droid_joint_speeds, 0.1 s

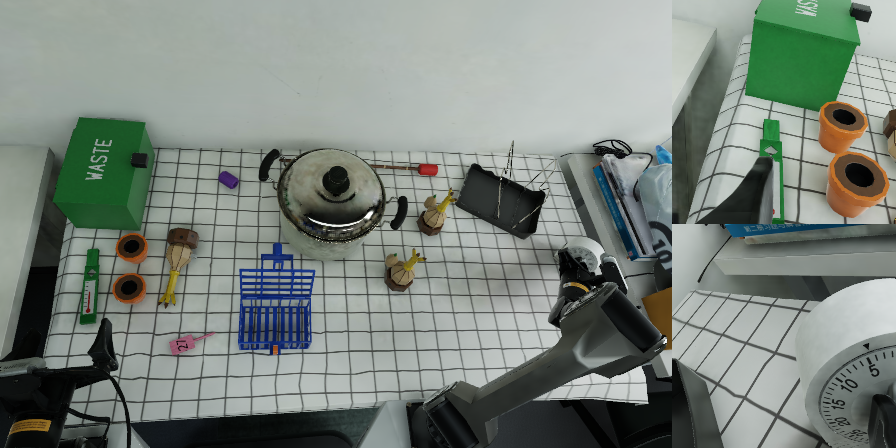R joints -59 123 -53 -22 -42 40, 291 -711 56, 64 -64 -42, -76 -47 -45, 9. L joints 5 -1 1 -12 21 1, 177 292 161, 95 -1 -30, 4 -99 16, 100. Camera -1 12 864, 44 -19 -88, -10 -98 16

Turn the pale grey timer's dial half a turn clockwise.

[-0.01, -0.01, 0.00, -0.04, 0.01, 1.10, 0.95, 0.00, 0.00, 0.00, 0.00, 0.00, 0.00, 0.00]
